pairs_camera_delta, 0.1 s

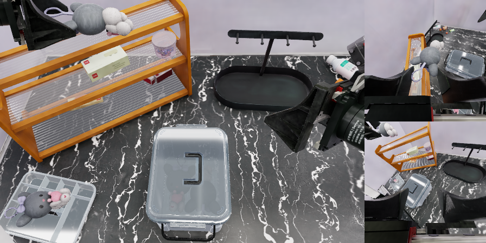R 173 -15 467, -58 -47 66, 81 -24 53, 79. L -214 -185 520, 87 -24 44, 43 81 -40, 63. Camera 705, -6 -56 -83

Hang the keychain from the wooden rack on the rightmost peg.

R: position x=-28 y=+1 z=+22 rotation rx=+4.2 ry=-0.4 rz=-10.1 grip=-6 | L: position x=+24 y=+35 z=+6 rotation rx=-0.8 ry=-1.9 rz=+6.3 grip=-40
